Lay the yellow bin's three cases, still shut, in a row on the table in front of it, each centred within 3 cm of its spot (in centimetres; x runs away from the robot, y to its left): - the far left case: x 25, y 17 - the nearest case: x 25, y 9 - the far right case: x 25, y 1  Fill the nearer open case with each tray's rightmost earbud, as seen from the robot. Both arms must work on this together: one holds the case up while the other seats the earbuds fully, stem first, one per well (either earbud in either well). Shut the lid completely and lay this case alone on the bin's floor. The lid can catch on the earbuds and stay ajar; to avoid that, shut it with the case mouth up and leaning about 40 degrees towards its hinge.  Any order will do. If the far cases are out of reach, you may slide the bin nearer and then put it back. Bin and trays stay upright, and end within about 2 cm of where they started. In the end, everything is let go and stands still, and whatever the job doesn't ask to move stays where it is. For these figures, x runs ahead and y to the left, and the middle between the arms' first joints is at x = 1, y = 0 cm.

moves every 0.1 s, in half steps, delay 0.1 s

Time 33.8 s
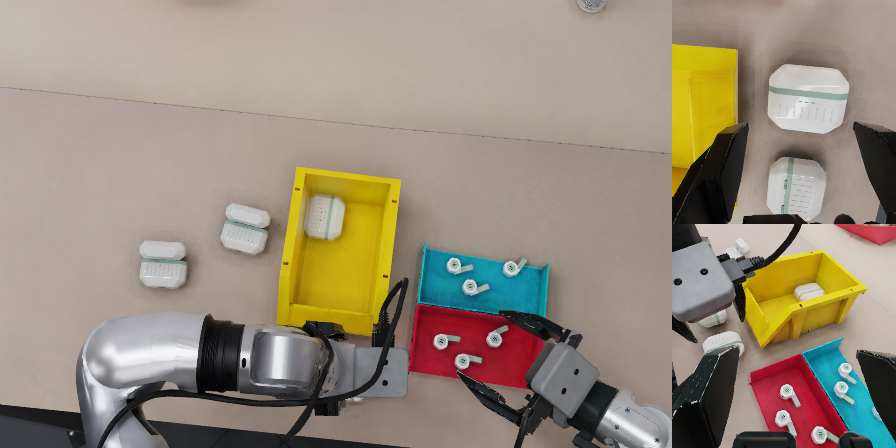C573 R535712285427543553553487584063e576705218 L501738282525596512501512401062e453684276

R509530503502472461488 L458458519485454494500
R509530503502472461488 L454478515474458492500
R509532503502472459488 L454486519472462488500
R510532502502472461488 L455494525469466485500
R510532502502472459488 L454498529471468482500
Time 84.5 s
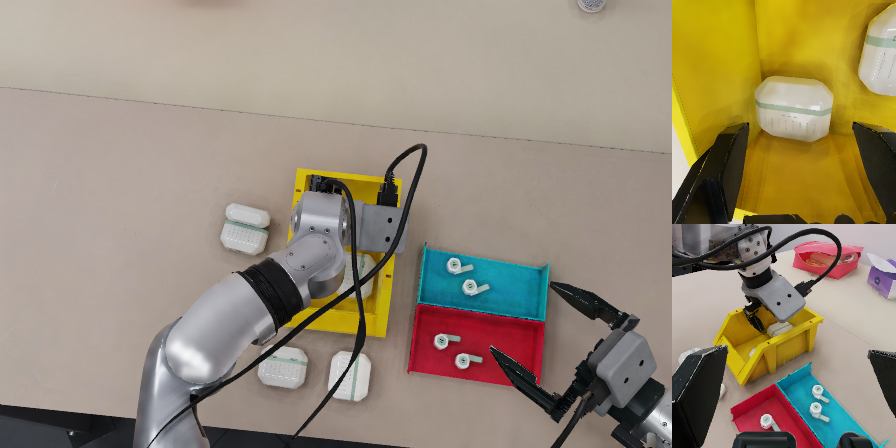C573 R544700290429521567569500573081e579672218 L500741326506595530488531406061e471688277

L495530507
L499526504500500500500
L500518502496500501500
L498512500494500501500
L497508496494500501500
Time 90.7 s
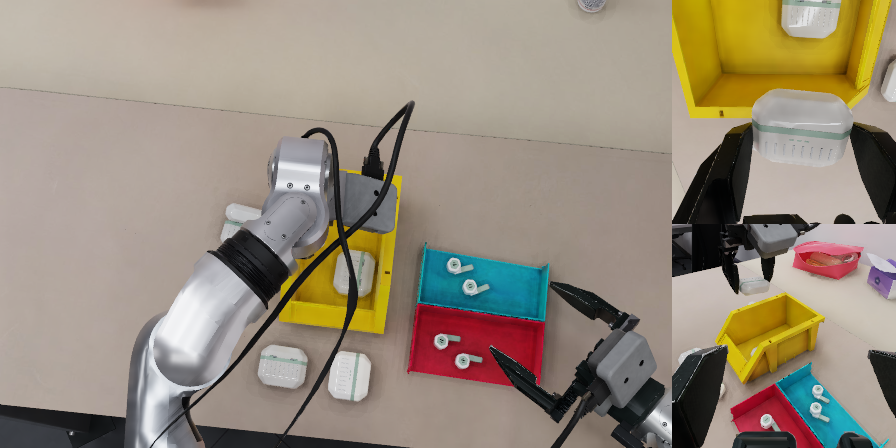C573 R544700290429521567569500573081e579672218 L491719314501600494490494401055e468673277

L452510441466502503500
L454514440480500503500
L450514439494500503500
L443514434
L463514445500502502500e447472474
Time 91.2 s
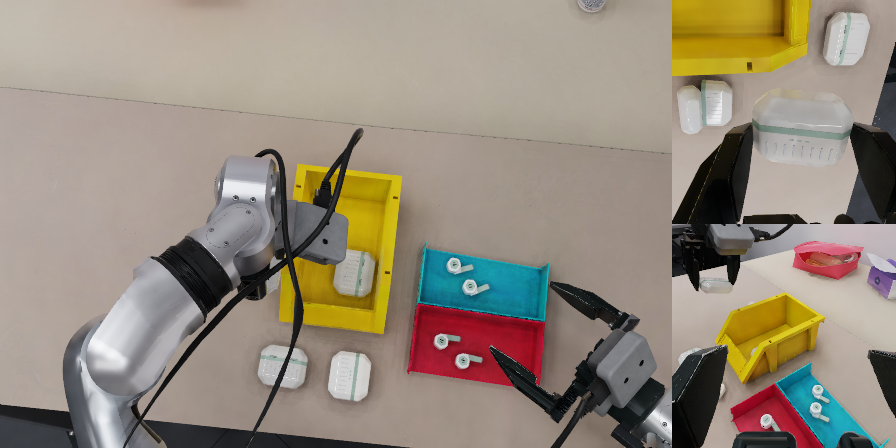C573 R544700290429521567569500573081e579672218 L479720301500598482491482402055e455667273

L463514447516502500500e442472463
L457514444530498497500
L458516450522496499500
L468526450526502500500
L467534457534502499500
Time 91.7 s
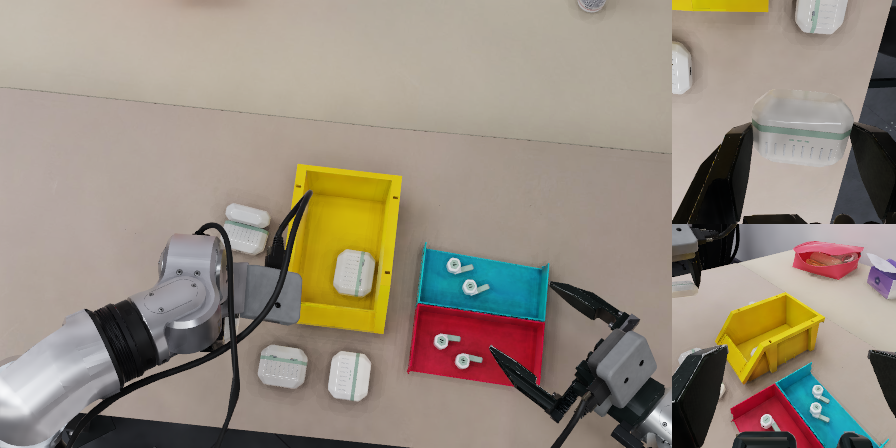C573 R544700290429521567569500573081e579672218 L471721292502600496493496400055e441663265

L470528462528500498500
L486548474514504500500
L496566490506502501500
L496580490504500499500
L501560496
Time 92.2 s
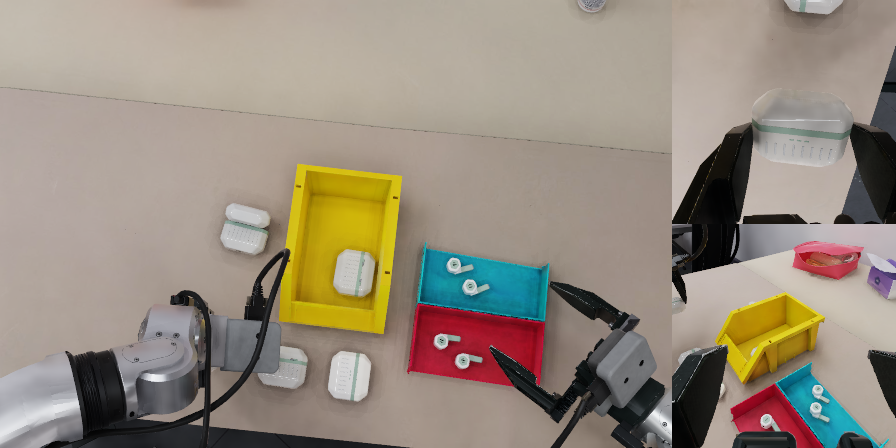C573 R544700290429521567569500573081e579672218 L466732286502599511493511401055e434667261

L504550499
L504546501
L502544500
L500538498500498500500
L499532496
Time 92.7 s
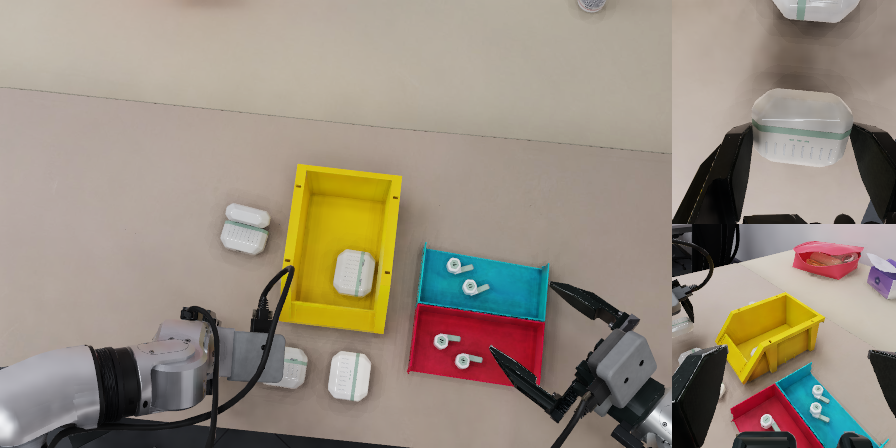C573 R544700290429521567569500573081e579672218 L466742286503599513492513401055e435672264

L499526496
L499522496
L499522496
L499524494
L499524496
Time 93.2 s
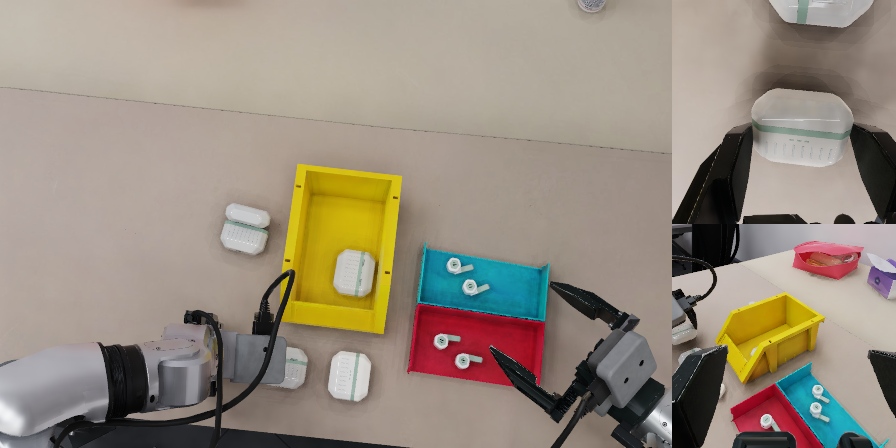C573 R544700290429521567569500573081e579672218 L466746286503599513493513401055e436675266

L499518496
L499510494
L497506494
L499506494498500500514
L497506494498500500508
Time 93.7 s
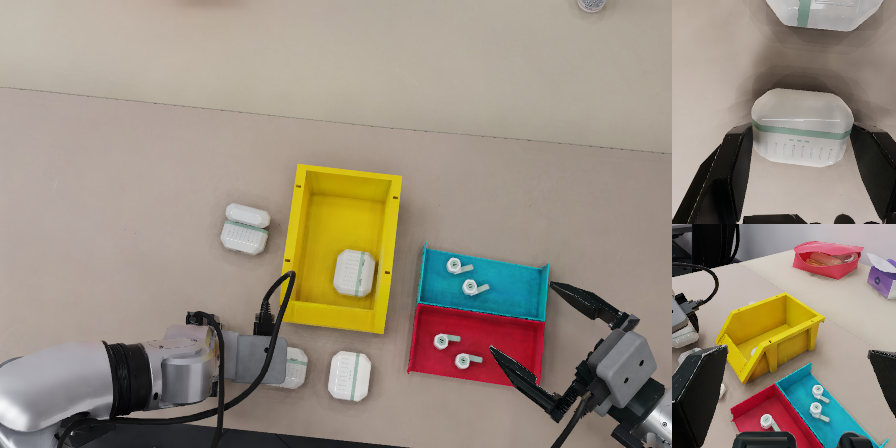C573 R544700290429521567569500573081e579672218 L467748286503599513493513401056e437676266

L499506494
L499506492
L497506494
L497506496
L497506496
L497506496
L499506494
L499506494
L499506494
L497506496
L497506496
L497506496
L497506494
L501474496
L501442496502502498500
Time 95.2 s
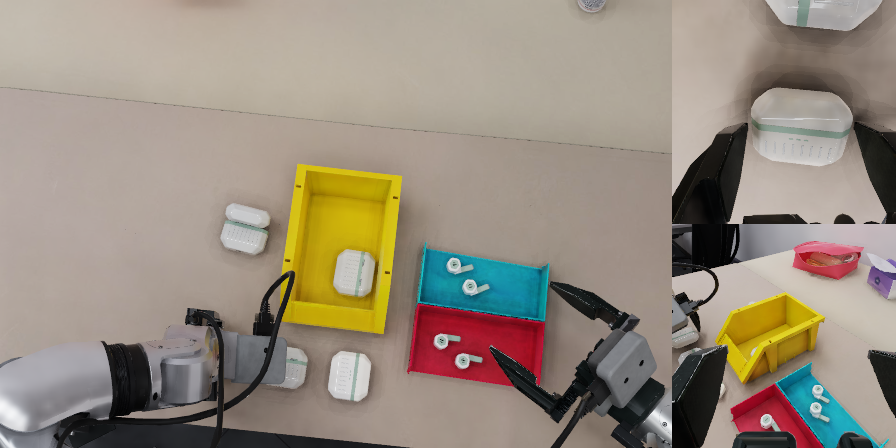C573 R544700290429521567569500573081e579672218 L466748286503599513494513401063e436675266

L522434501513504490494
L543448501524510482494
L564472506529514477488
L569482514534514474488
L575492515534512474490
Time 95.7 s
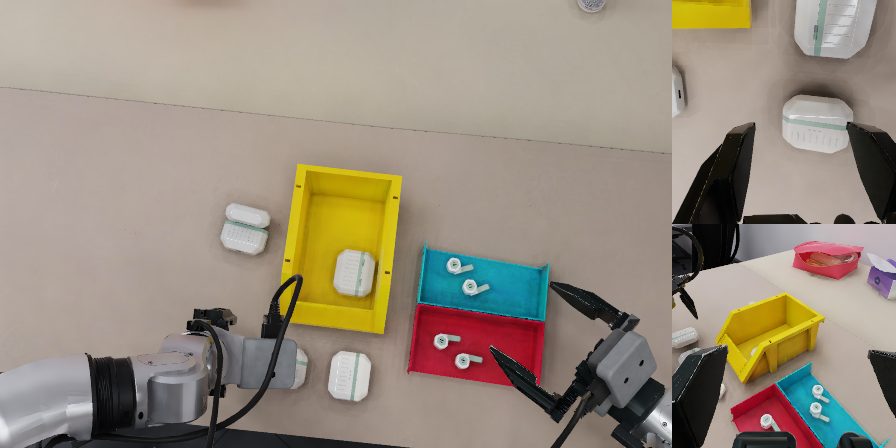C573 R544700290429521567569500573081e579672218 L473738288513595527491528405051e435672264

L577494514536512474495
L575494517534512474500
L565494516533510477500
L553492514526508482500
L542494510520506485500
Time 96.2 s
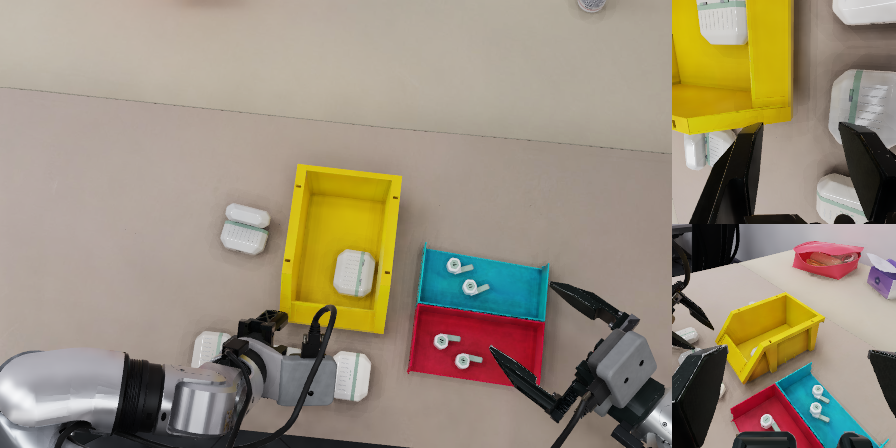C573 R544700290429521567569500573081e579672218 L489737291533581548489554417044e439678268

L536494509518506487500
L531496507516506487500
L528494510515504490500
L522492509513504492500
L519494507511504492500
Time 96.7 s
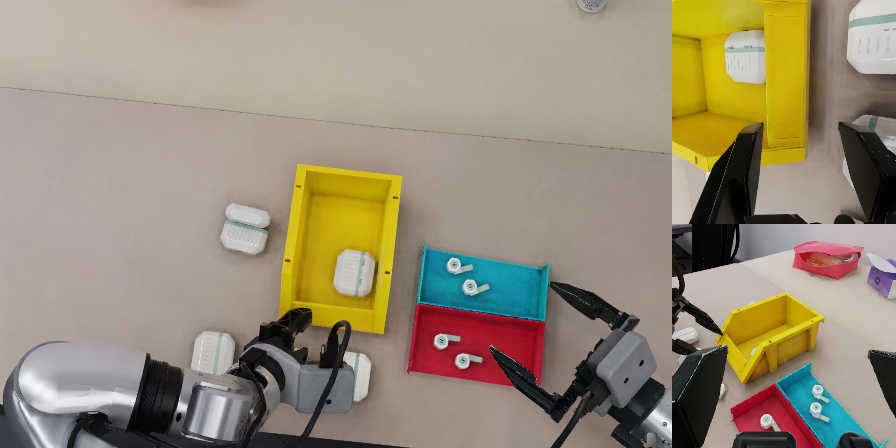C573 R544700290429521567569500573081e579672218 L495737292540574554490562422044e441682270

L519494507511504492500
L521496507511504492500
L517496505509502495500
L511496504506502497500
L506498501
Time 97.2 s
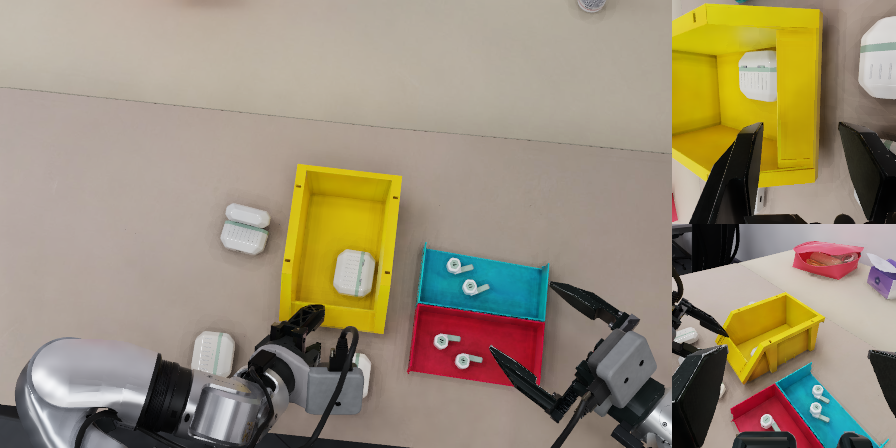C573 R544700290429521567569500573081e579672218 L498736293544569558491567426044e443684271

hold
hold
hold
hold
hold
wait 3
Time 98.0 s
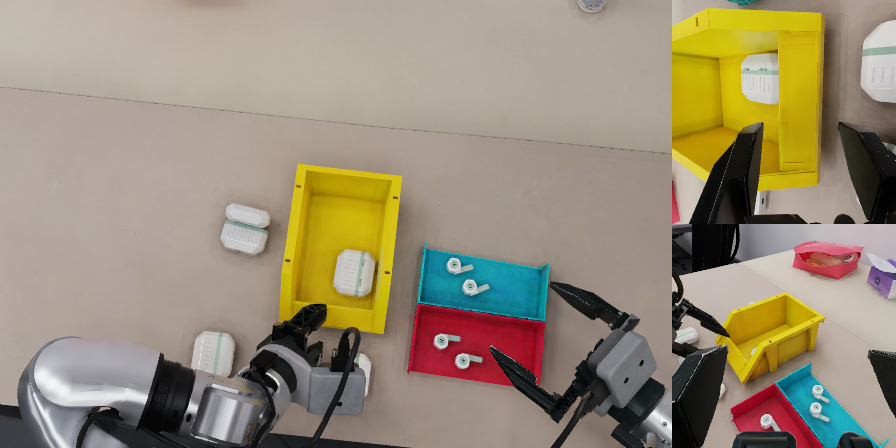C573 R544700290429521567569500573081e579672218 L499736293544569558491567427044e444684272

hold
L507508505
L512516510
L513520516
L508520513
L506516511
L506516511
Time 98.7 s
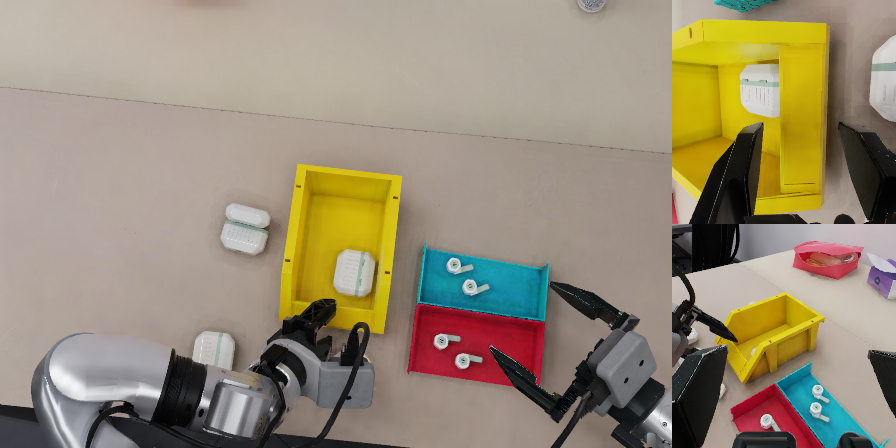C573 R544700290429521567569500573081e579672218 L502739295545568558491568427044e446686273

L504514512
L505514509
L503512508
L501508504500500500491
L498504502500500500491
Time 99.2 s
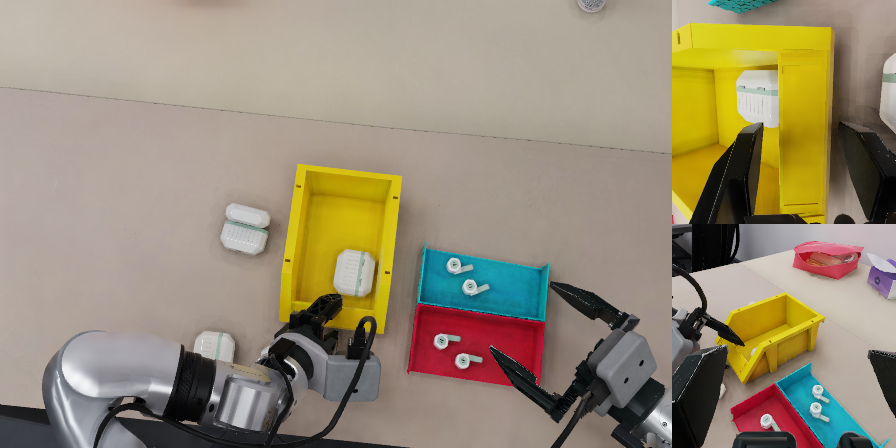C573 R544700290429521567569500573081e579672218 L503741297545568558491568427042e447688274

L498502500500500500482
L498502502500500500482
L498502502500500500482
L498500502500500500491
L498500500500500500491
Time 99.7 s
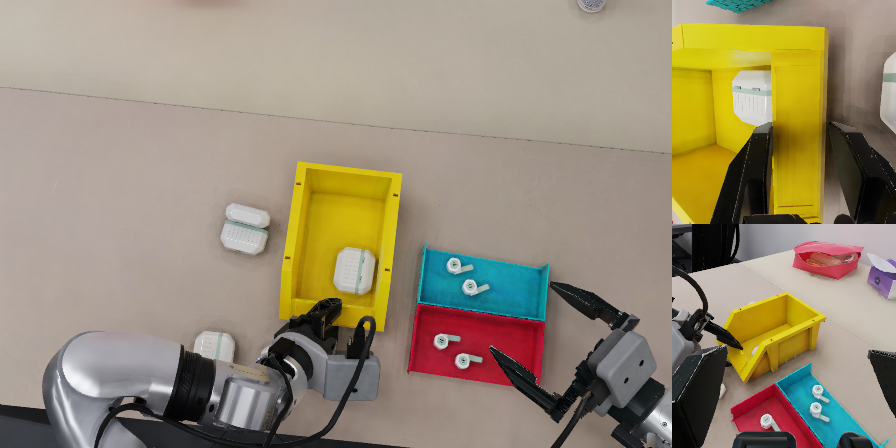C573 R544700290429521567569500573081e579672218 L503742297545568558491568427031e447688273

L498500500500500500491
hold
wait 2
L501500522
L503500544500504500490
L507500570
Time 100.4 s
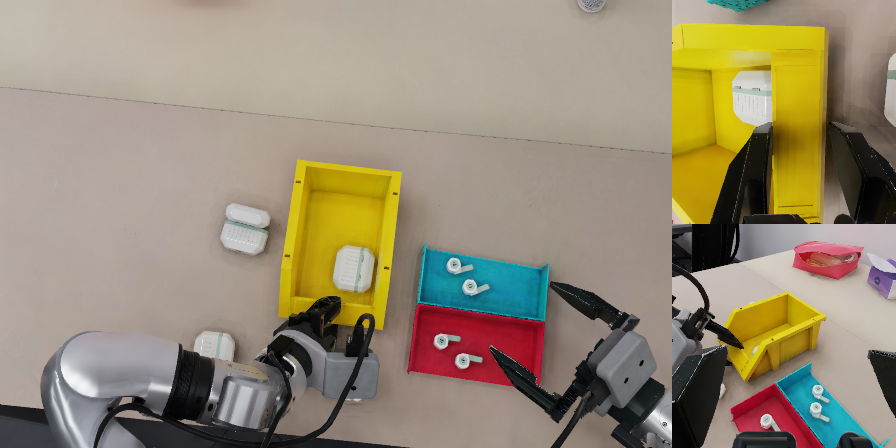C573 R544700290429521567569500573081e579672218 L503742299546568557491568427031e447687273

L507500582500506500490
L506500564
L506500564500506500490
L505498572502506500490
L504498562
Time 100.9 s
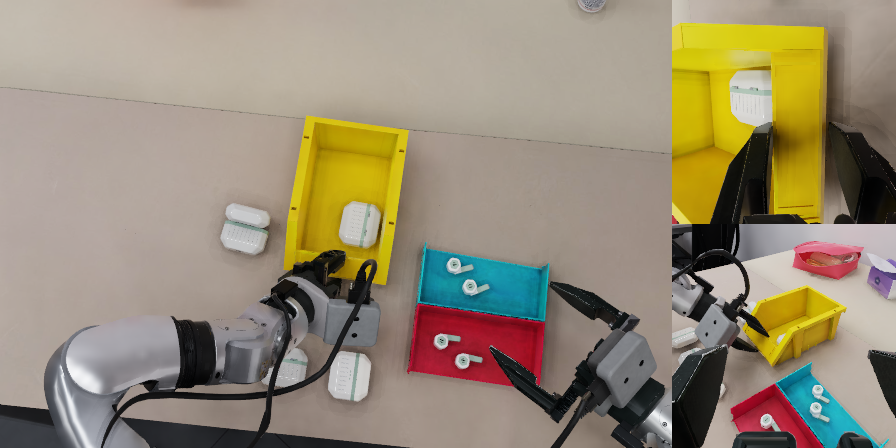C573 R544700290429521567569500573081e579672218 L504742313548568555488567427031e449686274

L498498567502504500490
L498500567
L496500565500502502490
L482498551
L472498541500500500490
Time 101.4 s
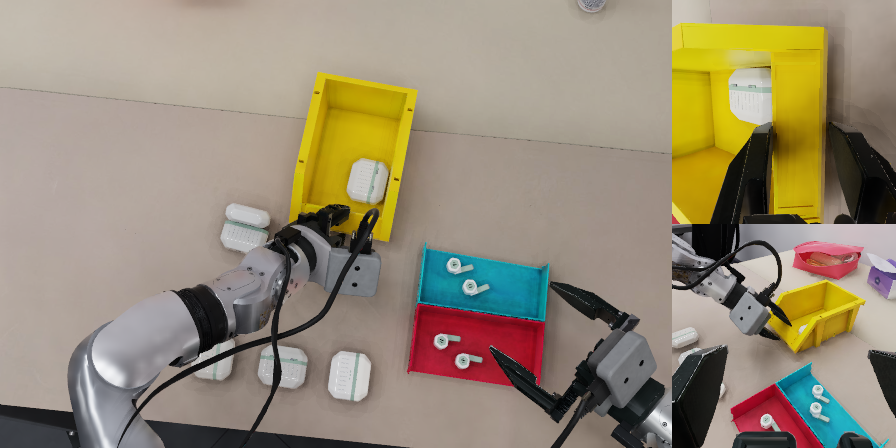C573 R544700290429521567569500573081e579672218 L505742326550568553485567428031e453687276

L469498535
L472498531
L474498526
L481498519502498502490
L484498515
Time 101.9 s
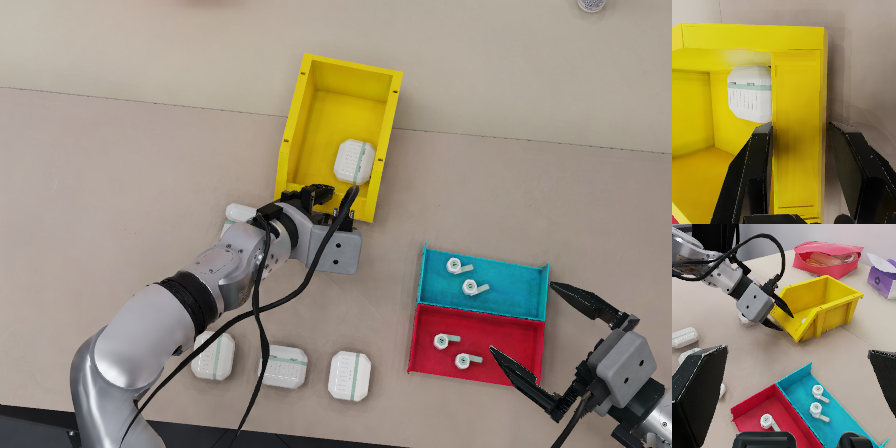C573 R544700290429521567569500573081e579672218 L501742331551568552484567428031e453688276

L481498511
L478496512
L476496514
L480496513
L487496510500498500514
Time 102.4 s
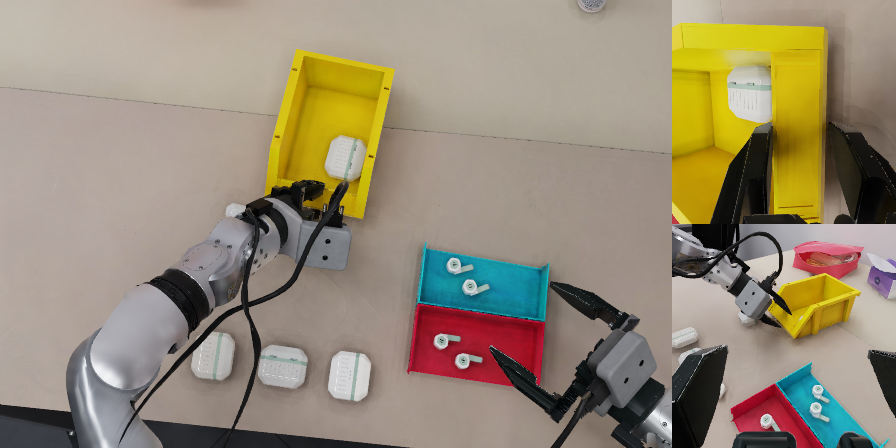C573 R544700290429521567569500573081e579672218 L498742332551568552483567428031e452689275

L491496507500498500513
L493496507502498500509
L497498507
L497498507
L497498505
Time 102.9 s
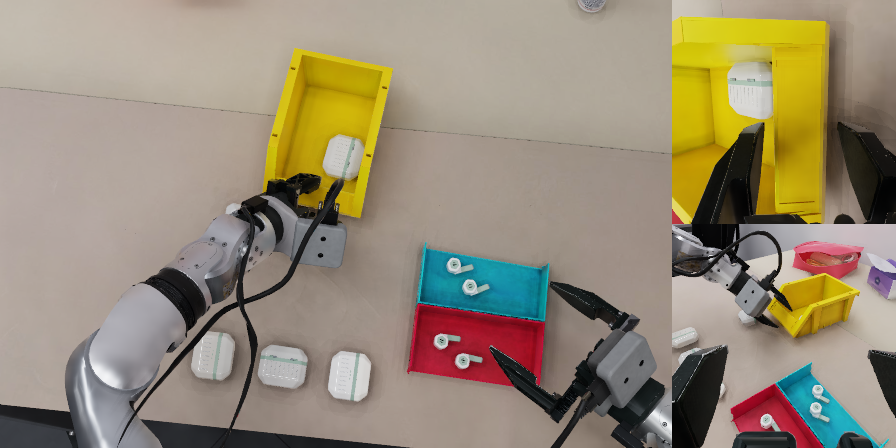C573 R544700290429521567569500573081e579672218 L497742333551568552483567428043e452689275

hold
hold
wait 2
L485470482
L470440464
L463410443498500498539
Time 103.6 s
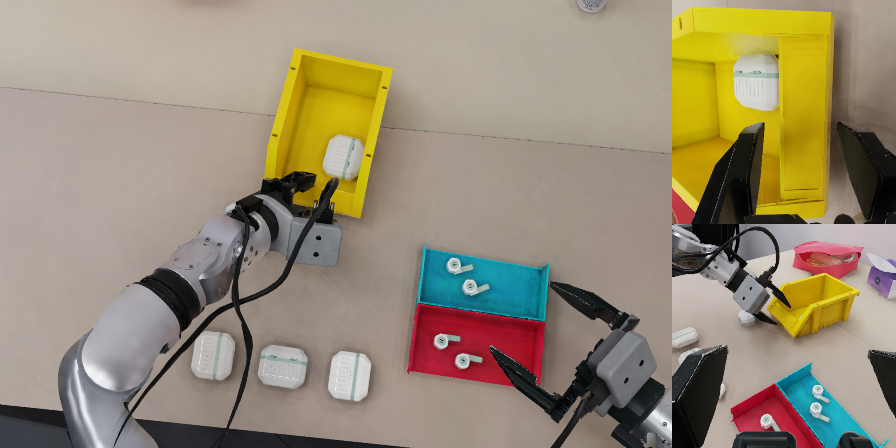C573 R544700290429521567569500573081e579672218 L494738333550568554484569429043e449686274

L475404429495502497539
L475406431494504499526
L476414437494504501506
L482432450496504501500
L488446461
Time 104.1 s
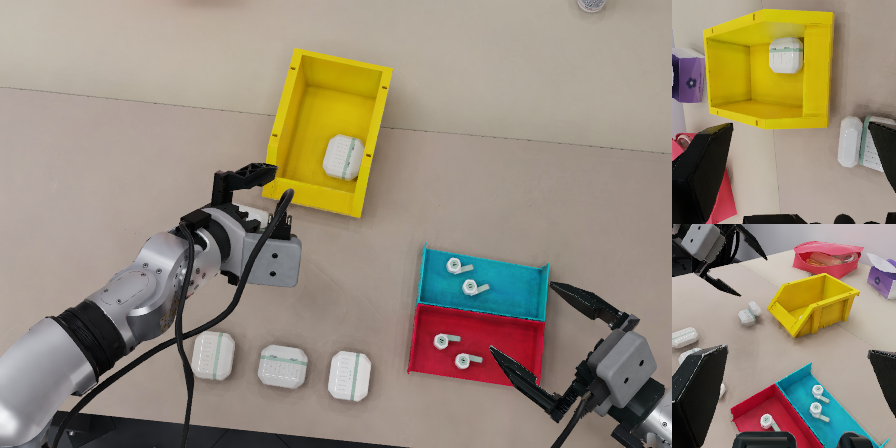C573 R544700290429521567569500573081e579672218 L484717322549568555485569429081e435672264

L501472478
L502488490
L508498497
L506496497
L506496499
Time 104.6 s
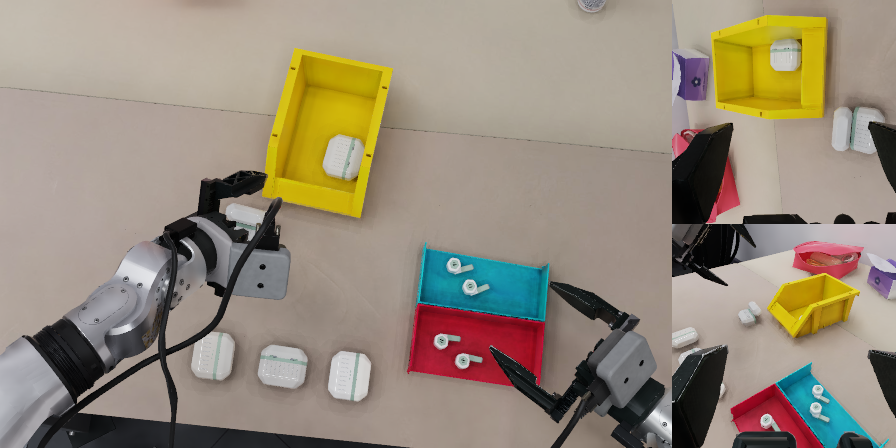C573 R544700290429521567569500573081e579672218 L483712318549568554484568428081e432669260

L506496499
L504498499
hold
hold
hold
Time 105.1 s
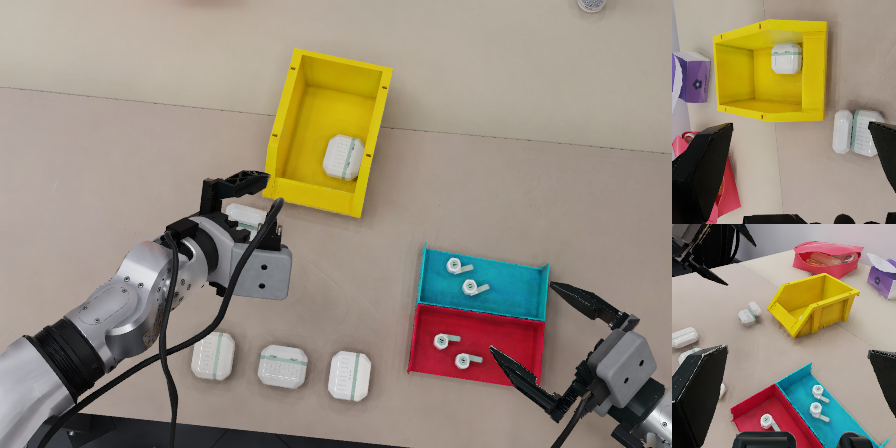C573 R544700290429521567569500573081e579672218 L484711318550568554484568428081e432669260

hold
hold
hold
hold
hold
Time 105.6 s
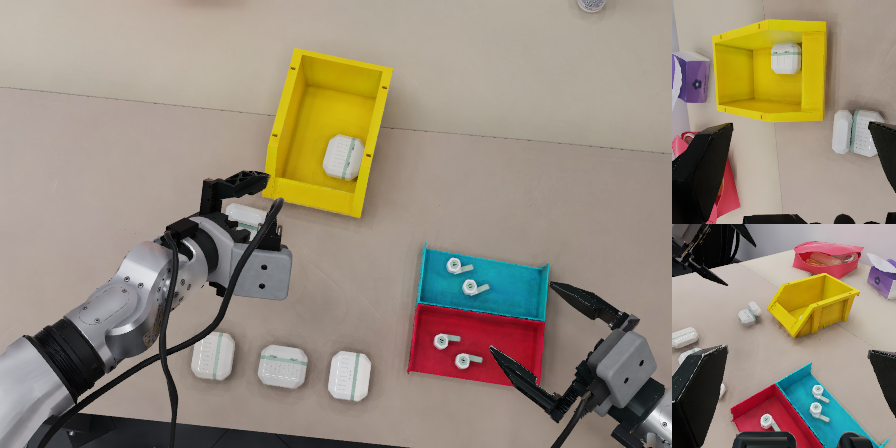C573 R544700290429521567569500573081e579672218 L484712318550568553484568428081e432669260

hold
hold
hold
hold
hold
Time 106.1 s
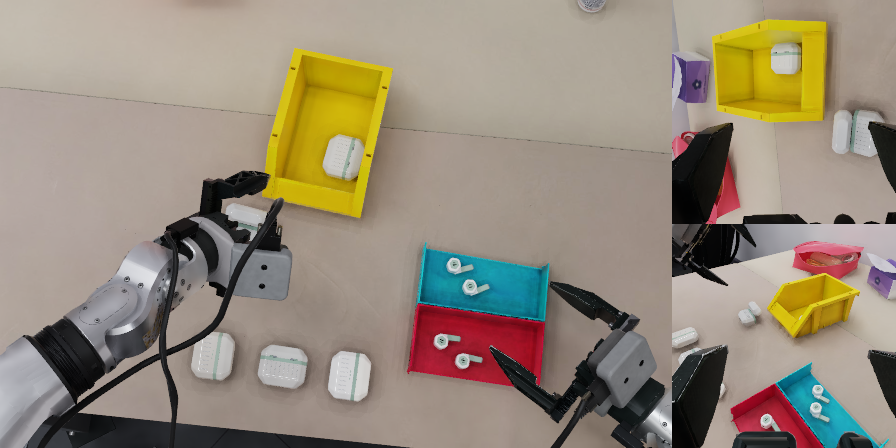C573 R544700290429521567569500573081e579672218 L484712318550568553484568428081e432669260

done
